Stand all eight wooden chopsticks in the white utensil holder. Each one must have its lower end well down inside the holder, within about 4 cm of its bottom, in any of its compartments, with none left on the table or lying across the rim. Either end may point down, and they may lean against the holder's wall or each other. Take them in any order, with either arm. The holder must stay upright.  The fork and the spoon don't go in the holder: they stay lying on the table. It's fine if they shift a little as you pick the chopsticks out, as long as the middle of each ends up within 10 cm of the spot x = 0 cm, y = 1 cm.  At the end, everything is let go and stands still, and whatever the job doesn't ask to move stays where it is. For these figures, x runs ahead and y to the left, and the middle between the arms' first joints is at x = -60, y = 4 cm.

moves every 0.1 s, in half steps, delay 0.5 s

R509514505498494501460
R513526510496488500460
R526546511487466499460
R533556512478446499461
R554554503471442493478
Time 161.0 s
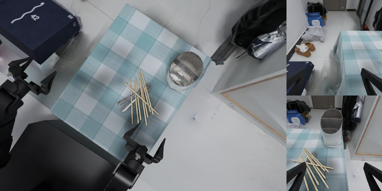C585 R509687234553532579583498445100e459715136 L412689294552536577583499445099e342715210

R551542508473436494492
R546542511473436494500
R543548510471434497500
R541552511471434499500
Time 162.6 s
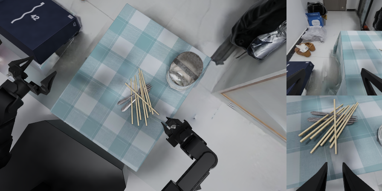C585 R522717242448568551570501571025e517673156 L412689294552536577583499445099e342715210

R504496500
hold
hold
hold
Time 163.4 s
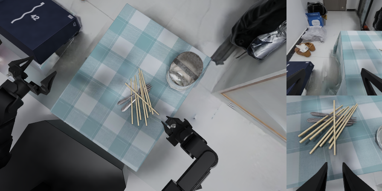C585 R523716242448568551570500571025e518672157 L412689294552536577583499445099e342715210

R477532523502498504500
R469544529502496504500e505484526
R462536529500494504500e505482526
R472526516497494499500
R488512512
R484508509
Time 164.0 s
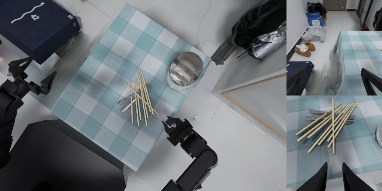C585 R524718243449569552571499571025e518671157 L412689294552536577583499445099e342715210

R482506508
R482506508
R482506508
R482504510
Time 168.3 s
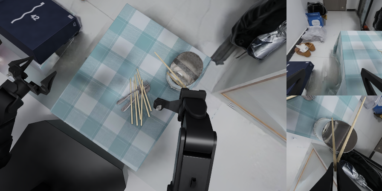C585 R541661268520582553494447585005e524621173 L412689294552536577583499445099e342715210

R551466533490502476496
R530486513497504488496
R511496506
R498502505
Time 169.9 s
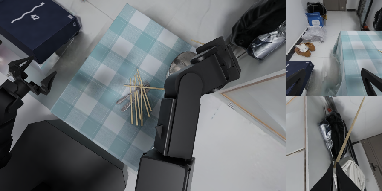C585 R557636287553573543455482588005e505593197 L412689294552536577583499445099e342715210

R481484460491492534496
R496512450489494540496
R504532448487496540496
R507538465492498527496
R514538477497502512496
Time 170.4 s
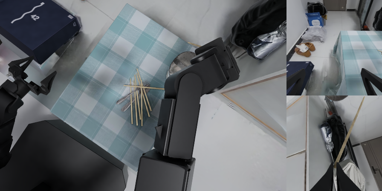C585 R554636286548578541454483587005e505592196 L412689294552536577583499445099e342715210

R513534484499502507496
R508524488
R506508493
R504506494
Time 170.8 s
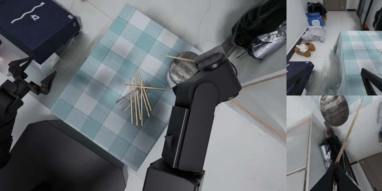C585 R549638279523590536453478586005e506590193 L412689294552536577583499445099e342715210

R504506494
R504506494
R504506494
R500506496
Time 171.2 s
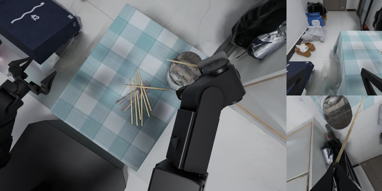C585 R550642277521591535454478586005e508592192 L412689294552536577583499445099e342715210

R497504499
R496502502
hold
hold
R503508501497500497496
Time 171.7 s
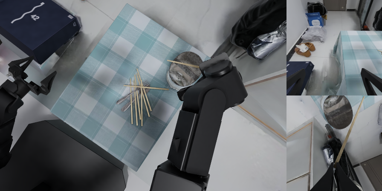C585 R551643276521591535455477586005e508592192 L412689294552536577583499445099e342715210

R505514502494500496496
R506522504493500494496
R508524503492502491496
R499524509495500493496
R495524513
R496528510
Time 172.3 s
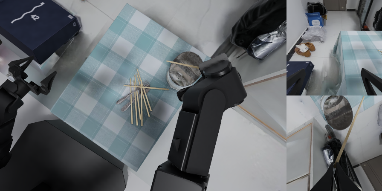C585 R551644276520592534455477586005e508592192 L412689294552536577583499445099e342715210

R491532510
R485552515
R480570519
R472594521
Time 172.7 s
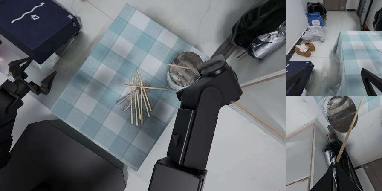C585 R552649276522592531454481587005e508595193 L412689294552536577583499445099e342715210

R465604526
R465592526
R469582524
R482552519
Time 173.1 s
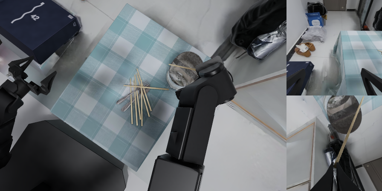C585 R553656277524592532456481588005e509599195 L412689294552536577583499445099e342715210

R492532512
R499510509
R501500506
R501500506
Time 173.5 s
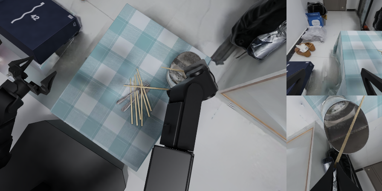C585 R548676280523592531455482587005e509609198 L412689294552536577583499445099e342715210

R499500507
R498500505
R498500505
R498500505
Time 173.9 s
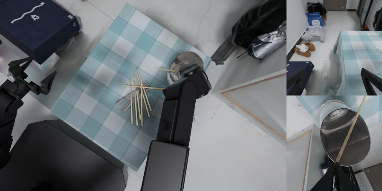C585 R546682282522593531454482587005e509613200 L412689294552536577583499445099e342715210

R497500503
hold
hold
hold
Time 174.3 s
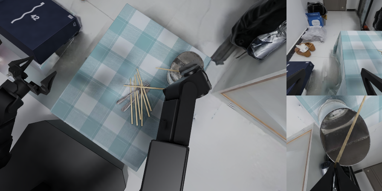C585 R546682282523592531454482587005e509613201 L412689294552536577583499445099e342715210

R500498500499500498521
R500498500499500498521
R498498501500500500517
hold
hold
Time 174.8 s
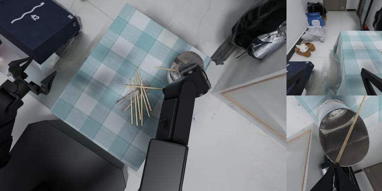C585 R546682282523592531454482587005e508613201 L412689294552536577583499445099e342715210

hold
hold
R493492490503506503500
R484486478508514508500
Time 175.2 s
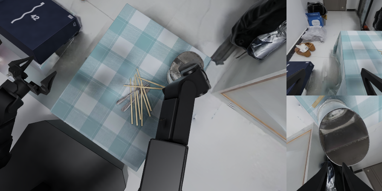C585 R546682282523592531455482587024e508613201 L412689294552536577583499445099e342715210

R453486451518526523500
R454482417527542528500
R444496400533548536500
R425526401533550547500
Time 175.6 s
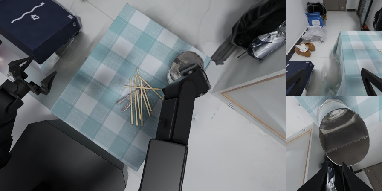C585 R546682282524592530456483588024e509614200 L412689294552536577583499445099e342715210

R420538408533550551500
R435526408535558552500
R450526397534566555500e501636345
R472544388526564550500e496590337
